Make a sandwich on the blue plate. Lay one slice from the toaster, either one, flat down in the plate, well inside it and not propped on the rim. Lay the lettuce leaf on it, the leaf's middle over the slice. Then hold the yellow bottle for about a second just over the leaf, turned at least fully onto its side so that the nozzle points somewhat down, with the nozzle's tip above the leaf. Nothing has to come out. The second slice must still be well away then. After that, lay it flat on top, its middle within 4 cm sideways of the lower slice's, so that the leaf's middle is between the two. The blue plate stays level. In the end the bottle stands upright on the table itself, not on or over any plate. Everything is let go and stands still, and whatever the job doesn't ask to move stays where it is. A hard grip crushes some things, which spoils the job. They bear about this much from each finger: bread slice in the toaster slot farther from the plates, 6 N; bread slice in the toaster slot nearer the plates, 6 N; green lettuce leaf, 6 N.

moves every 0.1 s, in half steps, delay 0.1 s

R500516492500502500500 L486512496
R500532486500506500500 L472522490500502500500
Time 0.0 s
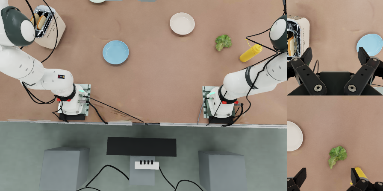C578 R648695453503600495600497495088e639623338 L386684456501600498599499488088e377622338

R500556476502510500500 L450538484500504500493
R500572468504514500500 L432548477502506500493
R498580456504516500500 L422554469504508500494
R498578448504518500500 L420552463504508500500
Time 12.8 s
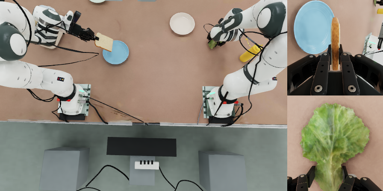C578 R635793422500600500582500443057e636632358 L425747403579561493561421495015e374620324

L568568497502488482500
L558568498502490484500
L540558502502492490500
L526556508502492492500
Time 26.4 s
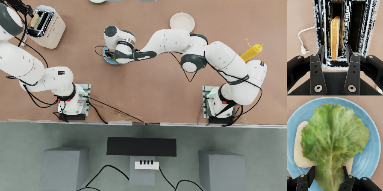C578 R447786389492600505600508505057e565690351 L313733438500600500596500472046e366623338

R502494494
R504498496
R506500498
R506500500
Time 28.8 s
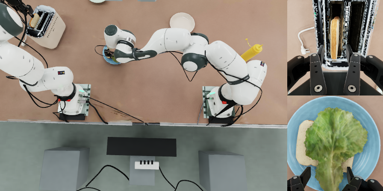C578 R447785389491600504599509505074e565688352 L313733438500600500596500472046e366623338

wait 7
R506482500
R510464500
R520436500
R532414500
R556412500500506494500
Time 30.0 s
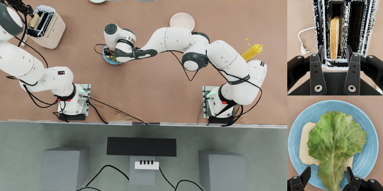C578 R447780389490599504599510505073e566685352 L313733438500600500596500472046e366623338

R576418501500510490500
R598446499500520484500
R612470499500526478500
R620490499502530476500
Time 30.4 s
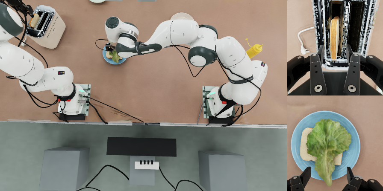C578 R455769391494600505600506501073e570673352 L313733438500600500596500472046e366623338

R620498501502532476500
R618500501502532476500
R616496503502532476500
R616492503504532478500
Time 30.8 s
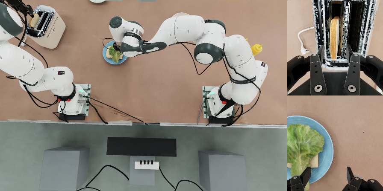C578 R470770392506600506599495487073e575664352 L313733438500600500596500472046e366623338

R614490503504532478500
R614490503504534478500
R612490503504534478500
R610490503504534478500
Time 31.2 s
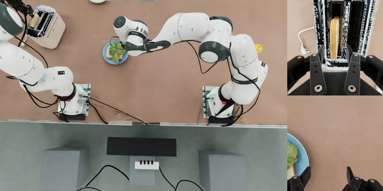C578 R488770393520598505594482471073e579658351 L313733438500600500596500472046e366623338

R608490503504532478500
R608490501504532480500
R606490503504532480500
R606490503506532480500
